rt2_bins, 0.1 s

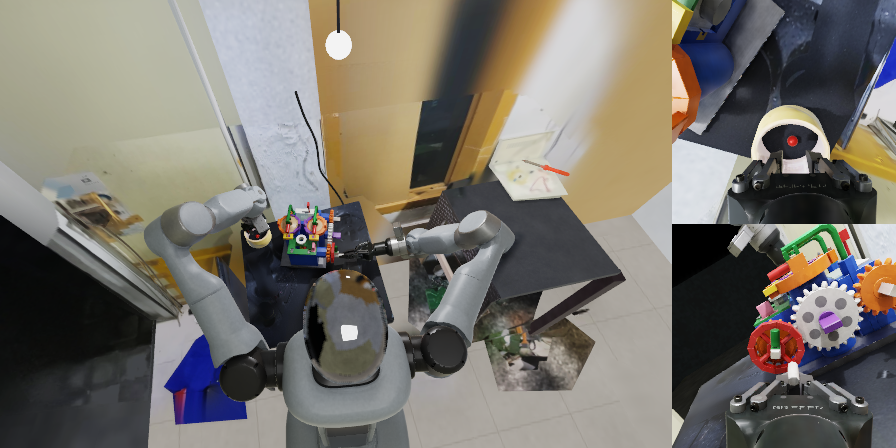R 451 -33 55, 2 98 -22, 86 -13 -50, 13. L 581 293 66, 23 13 -96, -50 86 0, 29. Camera -173 16 1247, 54 -3 -84, -8 -100 -2

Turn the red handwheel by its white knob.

0 126 128 128 128 128 128 255 128 128 128 128 128 128 182
